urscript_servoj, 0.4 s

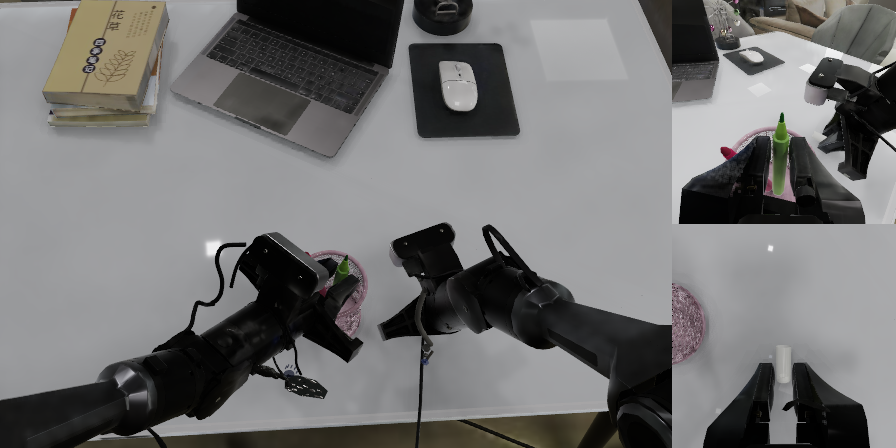R joints 19 97 -46 -3 19 9, 313 -179 15, 31 9 -95, 29 -96 0, 15. L joints -49 109 -52 2 -24 -6, 325 -61 110, 62 -66 -42, -73 -69 0, 15. Camera -5 -23 773, 52 -6 -85, -8 -100 1
servoj([0.3354, 1.6963, -0.7995, -0.0492, 0.3328, 0.1545]) # right
rq_move(213) # right
servoj([-0.8576, 1.9029, -0.9143, 0.0427, -0.4112, -0.1058]) # left
rq_move(212) # left

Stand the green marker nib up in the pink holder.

servoj([0.3319, 1.6658, -0.7971, -0.0351, 0.3650, 0.1386]) # right
rq_move(186) # right
servoj([-0.8610, 1.8649, -0.9126, 0.0145, -0.3741, -0.0852]) # left
rq_move(174) # left
